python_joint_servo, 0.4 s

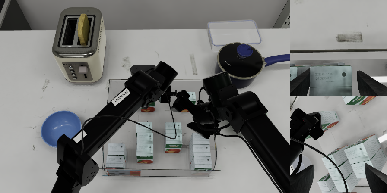R joints 25 94 89 -57 -22 62, 329 -93 163, 29 53 -80, -43 -68 -60, 74. L joints -41 133 133 -65 -20 -34, 449 2 92, 48 0 -88, -1 -100 -1, 59. Camera -24 6 898, 50 1 -87, 0 -100 -1
right.servo_j([0.436, 1.643, 1.556, -0.997, -0.385, 1.077])
right.gripper.move(0.074)
left.servo_j([-0.709, 2.316, 2.328, -1.142, -0.353, -0.586])
left.gripper.move(0.059)

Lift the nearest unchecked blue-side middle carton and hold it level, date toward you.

right.servo_j([0.635, 1.673, 1.586, -1.089, -0.215, 1.074])
left.servo_j([-0.700, 2.364, 2.563, -1.350, -0.312, -0.581])
left.gripper.move(0.070)
